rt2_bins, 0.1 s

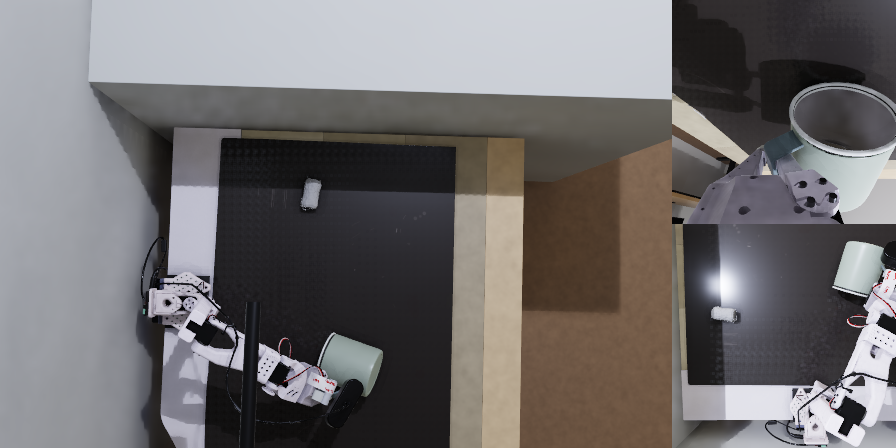R 257 -142 76, 53 -31 -79, 37 92 -11, 0. Camera 254 83 1394, 0 5 -100, 100 3 0

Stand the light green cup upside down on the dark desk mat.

0 123 121 128 122 112 117 255
